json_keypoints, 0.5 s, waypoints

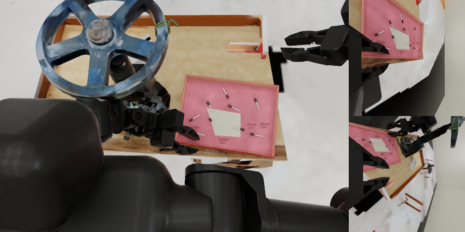R 440 -449 211, 39 72 -57, 88 -47 0, 28. L 218 -198 32, -10 -71 -70, -99 13 1, 30. Camera -1 -201 854, 35 7 -93, 2 -100 -7
{"right": {"points": [393.7, -535.9, 279.6, 418.9, -437.8, 210.9, 461.5, -460.5, 211.0]}, "left": {"points": [229.9, -113.0, 115.9, 193.4, -194.7, 32.1, 243.1, -201.2, 31.8]}}

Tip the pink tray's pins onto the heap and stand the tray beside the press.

{"right": {"points": [393.6, -535.8, 279.5, 418.5, -437.5, 210.8, 461.8, -460.6, 211.0]}, "left": {"points": [229.8, -112.9, 96.9, 193.5, -194.6, 13.1, 242.6, -201.1, 12.8]}}
